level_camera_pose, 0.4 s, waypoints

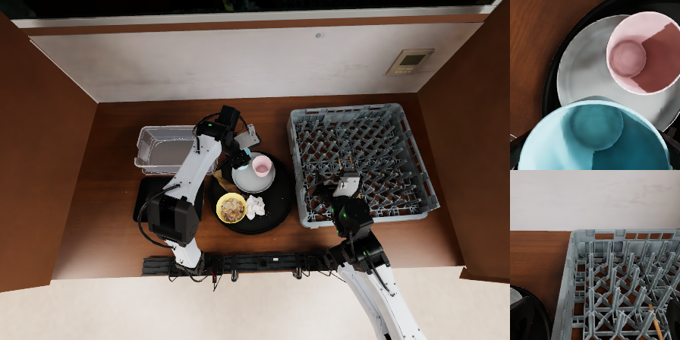R 237 646 235, -4 26 97, 100 0 4, 91. L -57 742 343, 29 94 15, 47 -1 -88, 75. Camera 895, -1 93 36, 100 1 0
R559661309496526597600500504091 L486685336529594515547499412075

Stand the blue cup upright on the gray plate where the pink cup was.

R559661309496526597600500504092 L485697335529595514548498412035
